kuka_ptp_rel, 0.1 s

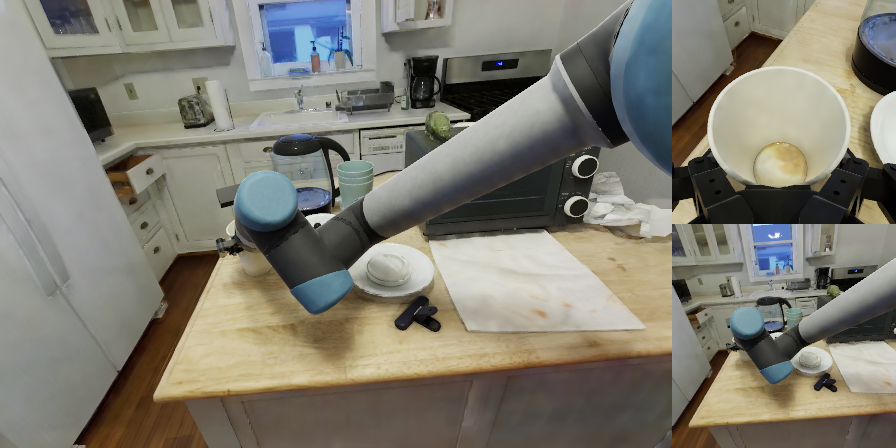R joints -166 -34 73 -175 -110 18, 858 266 67, 74 -16 -65, -21 -98 0, 74. Camera 319 460 405, 69 -53 -49, -64 -76 -7

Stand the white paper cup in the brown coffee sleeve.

PTP_REL {A1 0.00, A2 -0.21, A3 0.02, A4 0.22, A5 0.00, A6 0.00}
GRIP(74.0)
